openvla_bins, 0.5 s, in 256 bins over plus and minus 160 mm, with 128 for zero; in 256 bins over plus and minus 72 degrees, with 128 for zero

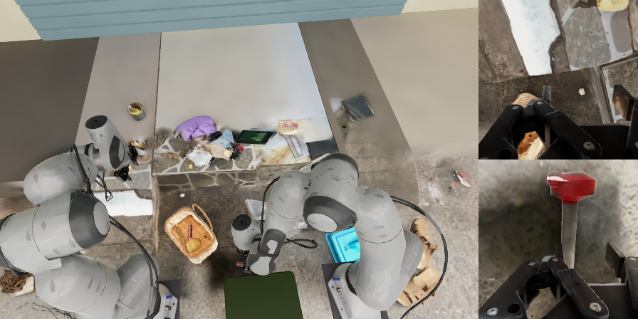R 49 451 1239, 12 68 72, -17 73 -66, 51. L -450 52 1204, 2 50 86, 23 -84 49, 70. Camera 1378, -2 -50 -87

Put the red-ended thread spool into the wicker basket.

128 137 141 128 127 127 145 128 128 128 128 128 128 203
